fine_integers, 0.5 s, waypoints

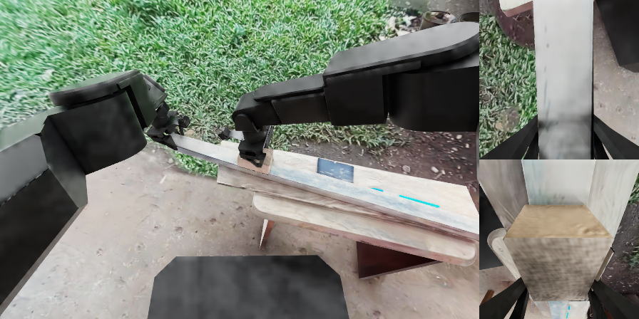R 540 -39 78, -13 -26 -96, 95 -32 -5, 59. L 631 229 24, -17 -35 -92, -94 34 5, 47. Base. Camera 218 26 608, 51 0 -86, -1 -100 0
54015,-3919,7840,24183,17462,-3966,5859,63095,22888,2373,16070,-22668,2620,4727,0,0,0

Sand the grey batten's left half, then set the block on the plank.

53758,-3639,8195,24236,17490,-4123,5268,63095,22878,2392,16062,-22659,2614,4142,0,0,-1
